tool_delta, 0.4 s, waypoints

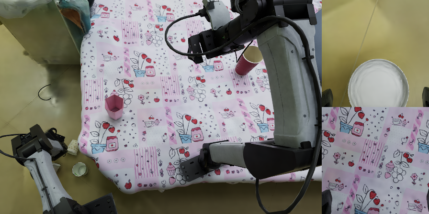R 160 398 365, -20 88 42, 91 1 41, 98. L -539 1086 224, -62 76 18, 26 -2 97, 92. Camera 1161, 8 91 41, 100 -8 0

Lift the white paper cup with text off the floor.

L497501516498498503499
